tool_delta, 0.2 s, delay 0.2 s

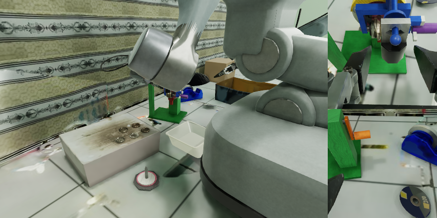R 307 277 1117, -72 56 41, 49 0 87, 101. L 16 298 935, 33 57 75, 91 0 -41, 47. Camera 518, 0 40 92, 100 0 0

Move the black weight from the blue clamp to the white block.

L500499505500500500466
